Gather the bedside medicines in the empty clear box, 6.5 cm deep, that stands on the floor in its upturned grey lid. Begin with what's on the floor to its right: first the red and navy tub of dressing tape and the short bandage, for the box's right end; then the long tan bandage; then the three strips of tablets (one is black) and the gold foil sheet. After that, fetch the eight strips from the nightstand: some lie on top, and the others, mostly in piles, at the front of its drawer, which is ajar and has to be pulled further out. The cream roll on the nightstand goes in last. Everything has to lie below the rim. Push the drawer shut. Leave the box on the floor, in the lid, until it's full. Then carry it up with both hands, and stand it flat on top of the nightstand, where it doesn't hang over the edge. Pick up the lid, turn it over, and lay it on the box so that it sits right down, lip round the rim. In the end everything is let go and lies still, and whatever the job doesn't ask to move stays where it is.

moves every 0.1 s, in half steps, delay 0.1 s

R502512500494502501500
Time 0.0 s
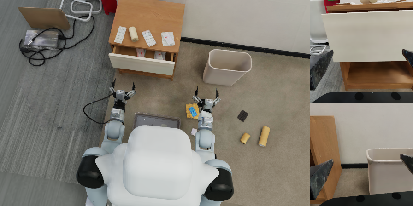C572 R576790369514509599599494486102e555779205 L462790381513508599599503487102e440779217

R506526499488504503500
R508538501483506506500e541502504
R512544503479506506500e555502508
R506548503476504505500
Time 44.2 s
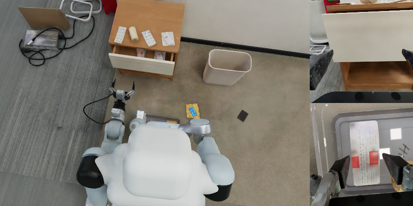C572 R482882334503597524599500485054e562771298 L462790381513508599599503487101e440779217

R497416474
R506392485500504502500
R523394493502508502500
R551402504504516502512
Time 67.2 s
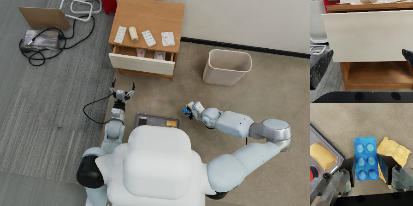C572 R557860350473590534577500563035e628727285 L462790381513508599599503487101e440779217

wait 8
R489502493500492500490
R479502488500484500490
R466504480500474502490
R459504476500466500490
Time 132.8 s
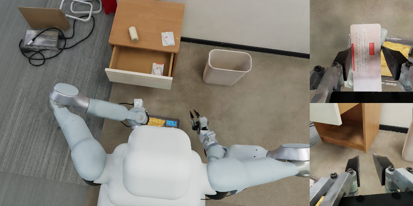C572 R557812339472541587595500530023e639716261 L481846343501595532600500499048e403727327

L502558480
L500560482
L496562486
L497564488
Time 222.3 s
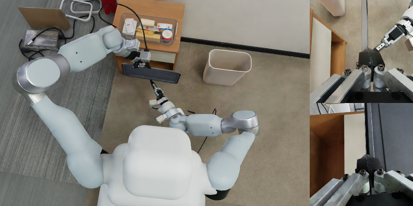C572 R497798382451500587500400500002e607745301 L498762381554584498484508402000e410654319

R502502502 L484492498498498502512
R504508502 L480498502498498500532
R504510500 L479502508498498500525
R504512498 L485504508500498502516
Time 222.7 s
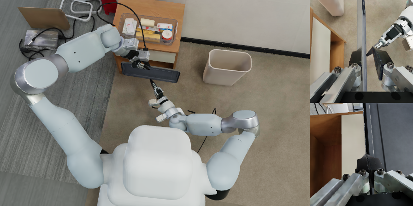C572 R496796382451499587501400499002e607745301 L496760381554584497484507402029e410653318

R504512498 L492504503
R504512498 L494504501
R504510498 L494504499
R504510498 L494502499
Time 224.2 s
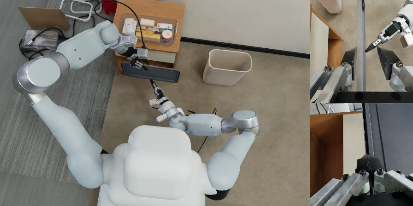C572 R497797382452500588500400500002e607745301 L495760382552585493484501401032e412655320

L504496518488500501500
L504498516492500501500
L505500509
L504502502
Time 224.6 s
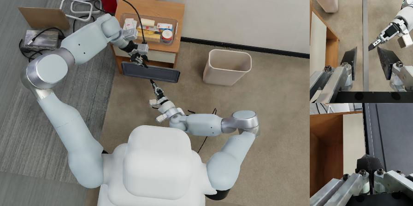C572 R497797382452500588500400500002e607745301 L495759385552585488485495401032e415656323

L504500500
L504500500
L504500500
hold
hold
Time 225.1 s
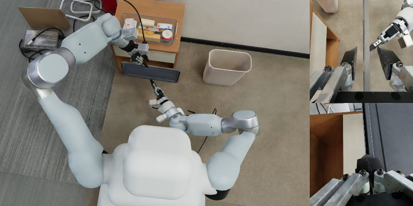C572 R497797382452500588500400500002e607745301 L495759385552585488484495401032e416657324

hold
L504508498
L508514497
L508512497
L508512495500500500495
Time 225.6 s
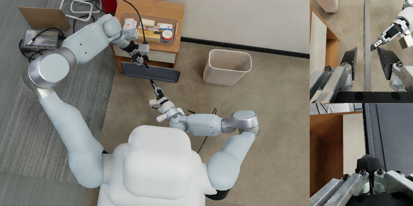C572 R497797382452500588500400500002e607745301 L496761385552585487484495401032e416657324

L508512497500500500495
L509514493
L508510495500500500485
L504506498500500500485
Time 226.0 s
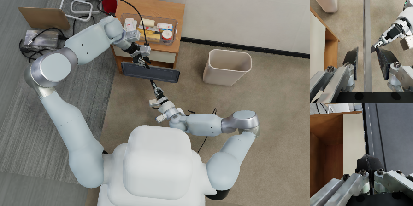C572 R497797382452500588500400500002e607745301 L498763384552585488485495401024e417658325

L502504498500500500475
L502504498500500500483
L502502498500500500491
L502502498500500500491
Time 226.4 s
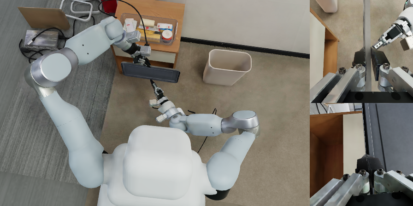C572 R497798382452500588500400500002e607745301 L498764384552585488485495401009e417658325

L502502500500500500491
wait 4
R500500498500500500514
R502500496500500500511
R508500483500500500518
R515502474500502498511
R522504463500500498508 L500494500508500497491
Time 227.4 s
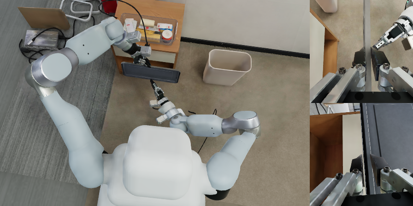C572 R498797380452500588500400500019e609745299 L498764384552585488485495401009e416657324

R523502455 L500490500518500496491
R529506455e532504460 L498482498528500495491
R527506453e532506458 L498480496536502494491
R536506460 L499478494538502494491
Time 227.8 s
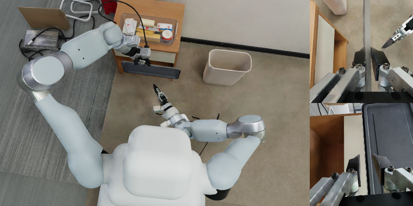C572 R503797371451500587499400500021e614744294 L498761386554584504485515402009e410655319

R538502466 L501478490538502494491
R543504467498502500511 L501478490538502494491e440500452
R543504469498500500511 L501480490538502494491e439510456
R543504469498500500508 L503478490537502492491
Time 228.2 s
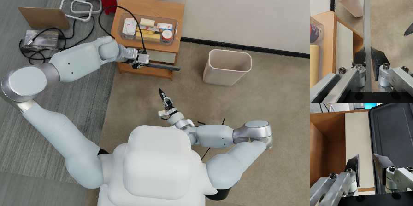C572 R511797365452500588500400500030e620742287 L498758387558577527486542410009e400653310

R545504471e533490454 L505478489537502492491
R545502469500500500518e533490450 L501482490537500492491
R547504473498500500518 L499482490538500494491
R546502475500500500513 L499482490538500494491
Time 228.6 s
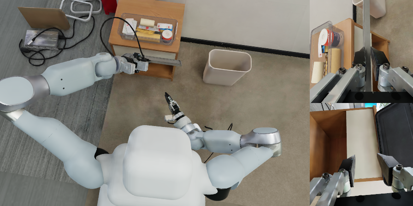C572 R520797359452500588500400500046e626739279 L498753387561563548488567427009e392656304

R545502473 L501482492538500494491
R528506481 L501486492536502494491e467538490
R509506491 L499488492536502494491e470544497
Re502508484 L499494494535500492491
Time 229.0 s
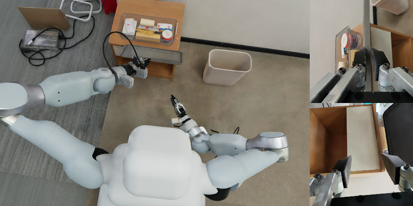C572 R526797356452500588500400500049e629737275 L498748387564547561490584446009e387661302

Re504508481 L501498492535500492491
R504502502 L497506492536500494491
L497504494536500494491
L496506496536500494491
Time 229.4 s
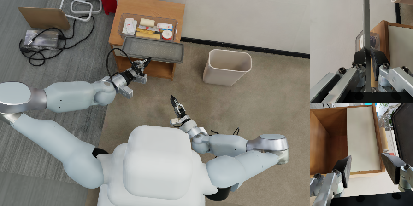C572 R526797356452500588500400500049e629738273 L499745387566521572496597476009e385670307

L496508498536500494491e504558536
L491514525518498498491e503542526
Re504508481 L487514550
Re504508479 L487502564
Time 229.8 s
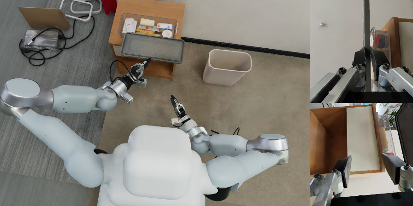C572 R525797356451500587500400500049e629738273 L498746390566509574498599490009e387677312

L487506562
L487508562
L487506564
L487506564e508516513
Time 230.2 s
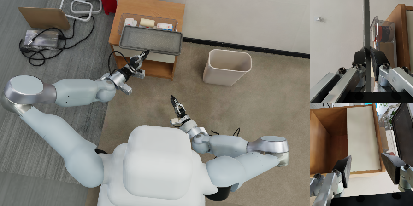C572 R526798356452500588500400500049e630739271 L496748400566509574498599490009e389677315

L487506564e506518513
Re502508482 L485506564
Re502508480 L485506564
L486506560
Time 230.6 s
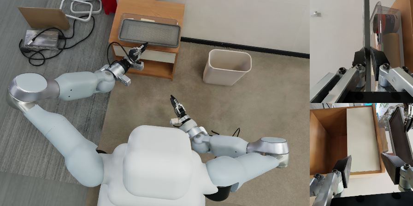C572 R526797356452500588500400500049e630739270 L494749414566509574498599490009e391680318

L487504550
L490504541
L495502525
L494502521e500512504
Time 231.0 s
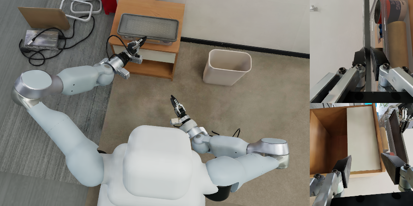C572 R526797356452500588500400500049e630740268 L493750421566508575498600490009e393681321

Re502508482 L496502519e498512502
Re502508480 L492500521
L492500519
L494502519
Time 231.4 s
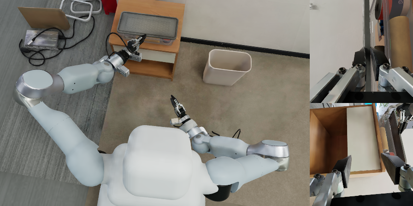C572 R526797356452500588500400500049e630741267 L492750424566508575498600490009e394682322

L496502517
L496502517
L497500512
Re500506484 L497500506
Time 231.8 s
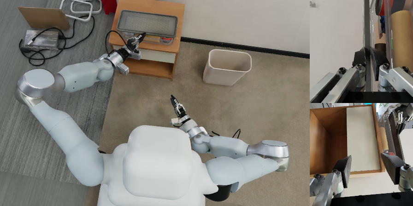C572 R526797356452500588500400500049e630741266 L492751427566508575498600490009e395683322

Re500506486
hold
hold
hold
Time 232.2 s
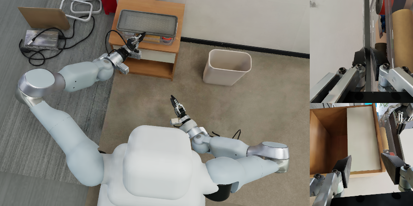C572 R526797356452500588500400500049e630741265 L492751427566508575498600490009e395683323

hold
L502514496
L503526492
L503526492
L500518498
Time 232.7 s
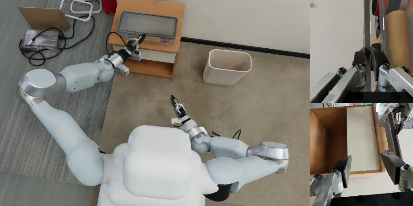C572 R526797356452500588500400500049e630741265 L492754426566509574498599490009e395684323

L498506502502500500514
L500500500502500500508
L500498498500500500506
L500498496
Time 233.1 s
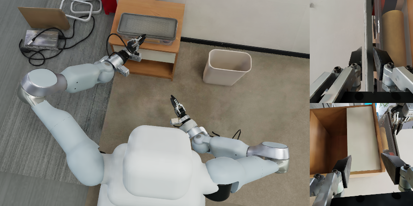C572 R526797356452500588500400500049e630741265 L492755426566508575498600491017e395685324

L499496488
L496496484
L496498480
L498498480
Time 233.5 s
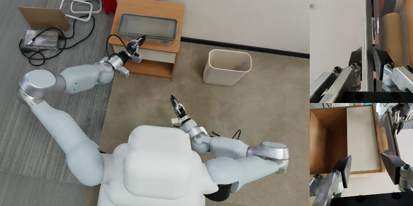C572 R526797356452500588500400500049e630741265 L492755424566508575498600490017e394685323

L495498476
L495498472
L491498459500500500508e471504475
L492496449500500500508e464506468
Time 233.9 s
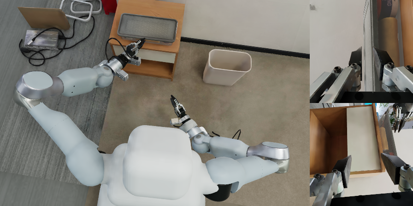C572 R526797356452500588500400500049e630741265 L491755418566508574498600491019e391685319

L486492445500500498514
L484488445500500498510
L475492453500500500515
L479492460500500500510
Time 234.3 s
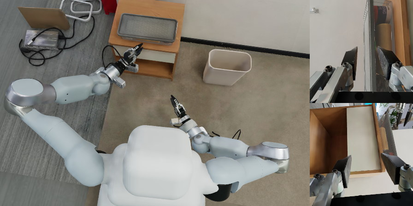C572 R526797356452500588500400500049e630741265 L487754409566508575498600491033e385685313

L483494470500500500506
L492496481
L490496485498500500509e483506478
L490496483498500500509e481506476
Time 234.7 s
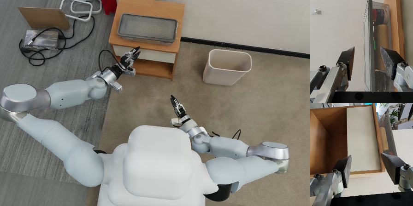C572 R526797356452500588500400500049e630741265 L484753404566509574498600491043e380685308

L492492483500500498507
L496494484
L492496485
L492496485
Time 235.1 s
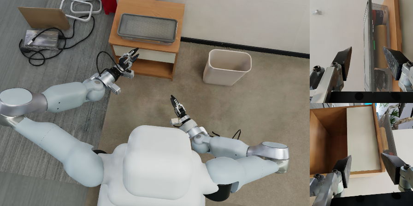C572 R526797356452500588500400500049e630741265 L483752401566508574498600491049e378685304

L492496487
L497498492
L500498496
hold
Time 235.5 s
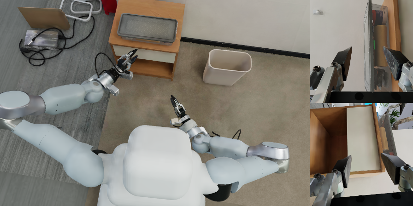C572 R526797356452500588500400500049e630741265 L482752399566508574498600491049e377686302

hold
hold
hold
hold
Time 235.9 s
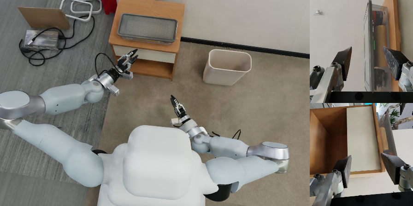C572 R526797356452500588500400500049e630741265 L482752399567508574498600491049e377686302

hold
hold
hold
hold
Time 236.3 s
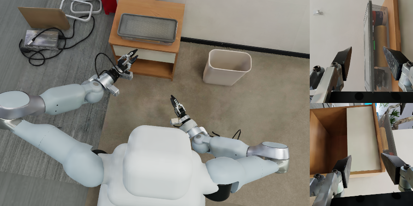C572 R526797356452500588500400500049e630741265 L482752399567508574498600490049e376685302

hold
hold
hold
hold
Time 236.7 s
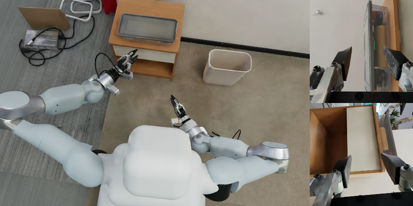C572 R526797356452500588500400500049e630741265 L482752399567508574498600490049e376685302

done
